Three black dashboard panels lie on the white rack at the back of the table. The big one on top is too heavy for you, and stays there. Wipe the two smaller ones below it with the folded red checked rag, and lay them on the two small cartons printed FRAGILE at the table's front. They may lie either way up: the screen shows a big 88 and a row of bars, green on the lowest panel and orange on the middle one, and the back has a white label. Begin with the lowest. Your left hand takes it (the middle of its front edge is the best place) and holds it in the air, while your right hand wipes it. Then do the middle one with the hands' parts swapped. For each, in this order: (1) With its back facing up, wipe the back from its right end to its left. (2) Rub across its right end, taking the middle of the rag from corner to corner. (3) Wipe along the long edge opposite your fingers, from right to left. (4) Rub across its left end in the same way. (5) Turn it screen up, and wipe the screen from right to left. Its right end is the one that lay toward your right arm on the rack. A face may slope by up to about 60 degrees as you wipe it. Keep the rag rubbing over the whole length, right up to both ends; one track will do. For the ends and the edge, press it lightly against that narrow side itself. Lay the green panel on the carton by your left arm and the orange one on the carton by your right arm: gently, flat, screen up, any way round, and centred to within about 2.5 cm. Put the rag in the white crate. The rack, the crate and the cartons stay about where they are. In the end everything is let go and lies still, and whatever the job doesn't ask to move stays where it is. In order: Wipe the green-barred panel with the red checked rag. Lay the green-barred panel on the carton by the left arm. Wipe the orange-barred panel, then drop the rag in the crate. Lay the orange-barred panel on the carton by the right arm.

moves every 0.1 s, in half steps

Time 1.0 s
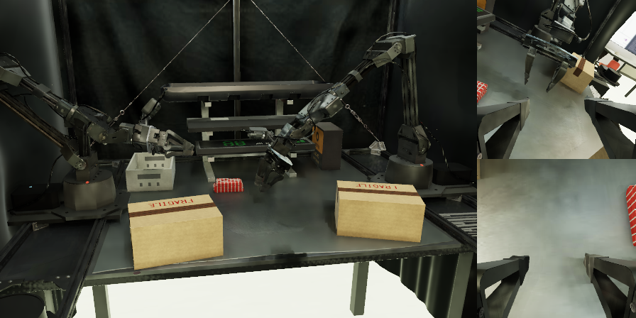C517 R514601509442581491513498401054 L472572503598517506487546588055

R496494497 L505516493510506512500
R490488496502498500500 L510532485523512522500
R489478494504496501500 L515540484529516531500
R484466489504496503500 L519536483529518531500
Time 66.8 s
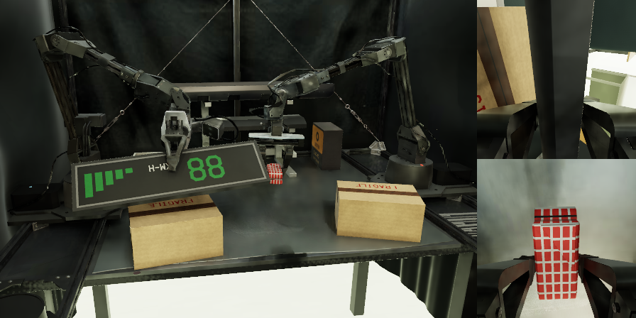C517 R525593510499600497400499502037 L466570444511560421489580559030

R513576496503500494490 L493554493489498508490
R512564498 L495548495492496509490
R512544500 L499530496492494509490
R512536498 L497526495492494509490
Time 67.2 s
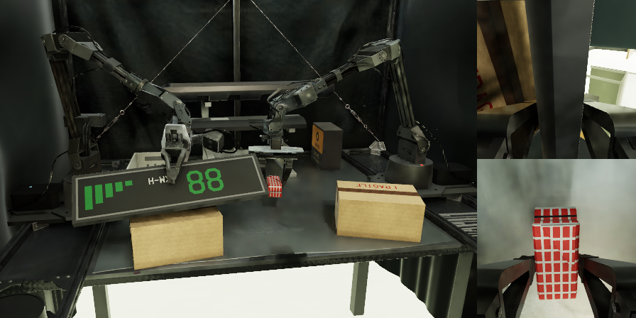C517 R525603510500600497400500502037 L466577444510559420490581558030

R512536498 L496526497492494509490
R514538498 L496526497492496509490
R516534499 L496522497492496509490
R514530498 L497520495492496509490
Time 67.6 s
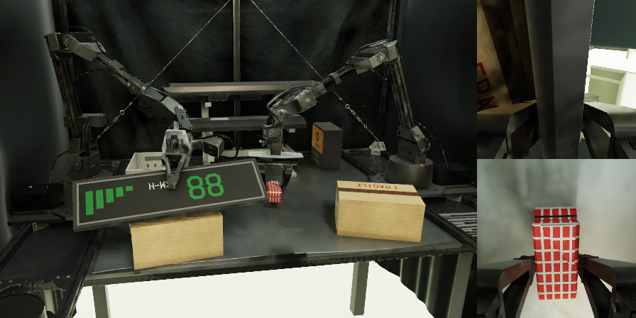C517 R525606510499600497400500502037 L466580444510558419490581557030

R514528498 L496518497494494509490
R516530499 L496518497495494507490
R514530498 L494520497495494507490
R514524498 L496516497493496507490
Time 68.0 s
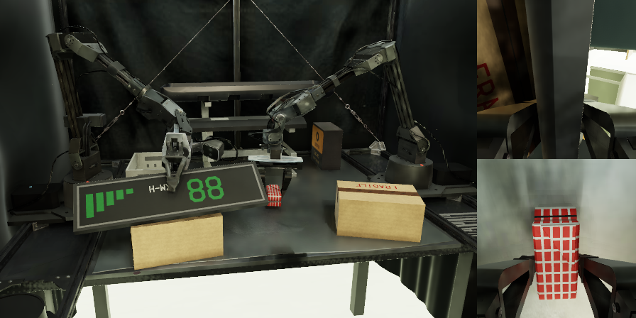C517 R525609510499600497400500502037 L466581444510558419489581557030

R514518498 L494514497495496507490
R514514498 L494514497495496507490
R516514499 L494514499497496508490
R514512498 L492514497497498508490
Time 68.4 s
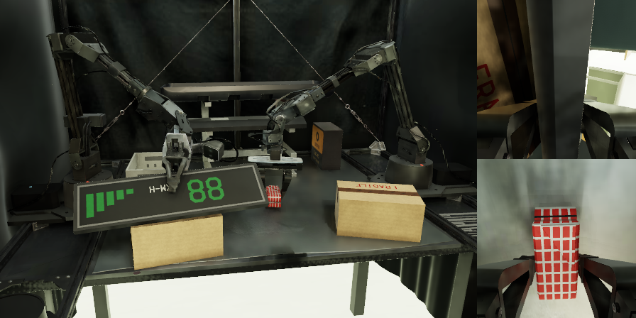C517 R525610510500600498400500502037 L466582444510557419489582556030

R514512498 L492514497497498508490
R512510498 L494510499497498506490
R509506497 L494506499
R504502499 L494506499
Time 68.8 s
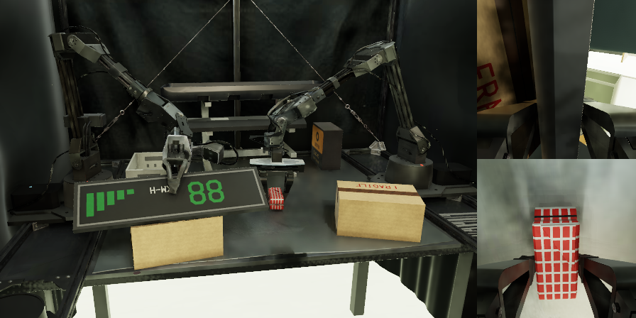C517 R527611509501600498400501502037 L466583444511556418486583554030

L496504499
L496504499
L496504499
R500500502500500500518 L496504499502500502526
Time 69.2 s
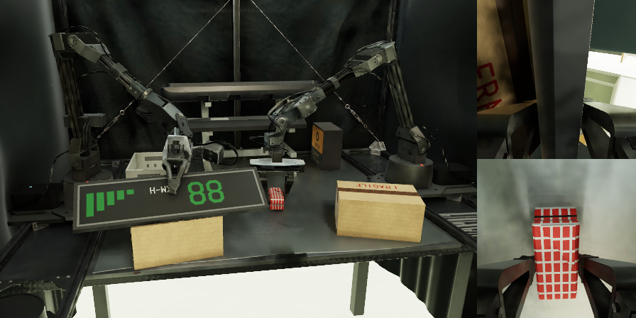C517 R527611509501600498400501502037 L466583444511556418486583554030

R500500502500500500518 L496504499502500502526
R500500500500500500515 L496500497500500502521
L503494496
L502496498
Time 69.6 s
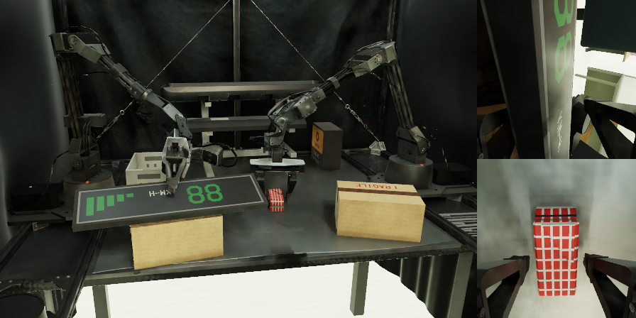C517 R527611509501600498400501502054 L465584445510557418485582555054

L502496498
L502496498
R496486499 L499494508
R490472496 L497494520
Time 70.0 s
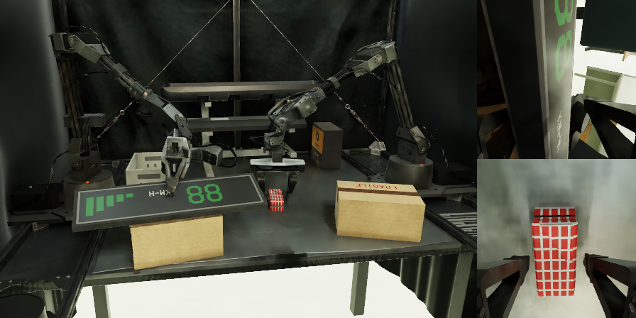C517 R527611510503600499400503502054 L465584445509556418485582555054

R488444498 L493492533
R484418497 L493490545
R486430496499500506500 L494494536
R488428502501496508500 L492496537
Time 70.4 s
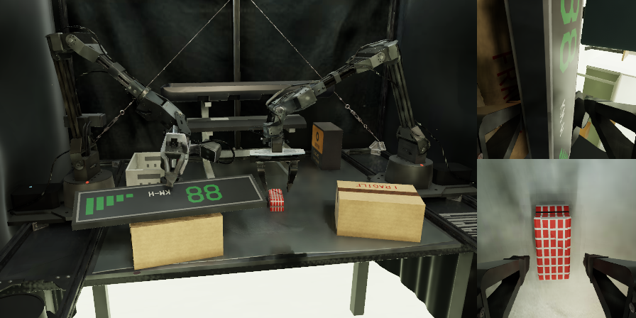C517 R528603510505600499400505502054 L463583450509556418484582555054

R493426507505492509500 L489496545
R498420514509486508500 L487494555
R501424516511482508500 L486494559
R509432522513480508500 L486488559
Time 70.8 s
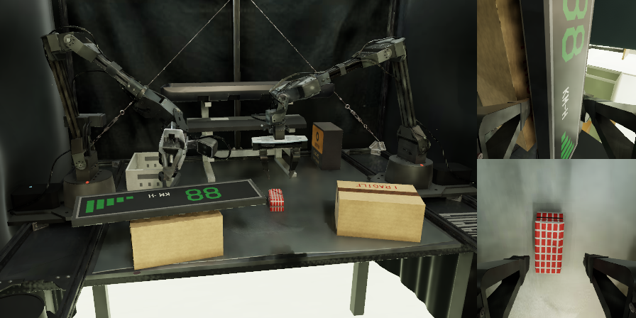C517 R529594513504600506400504494054 L461582458509556418484582555055

R514436529515478507500 L489482557
R517444535519476505500 L495480556505506493500
R522456538522474502500 L503482555510512485500
R524462540524472500500 L515482555516520478500
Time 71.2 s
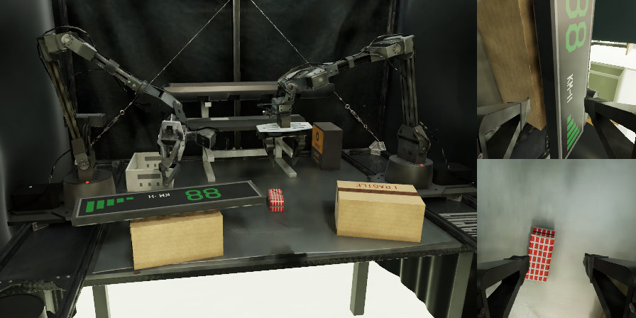C517 R532587519502598518402505480054 L459579467507558419490581558055

R523464544524472500500 L522484554518524477500
R523468548525472498500 L530488553520528475500
R523470548527472496500 L538492553523530473500
R525472549527472494500 L544494552525530474500
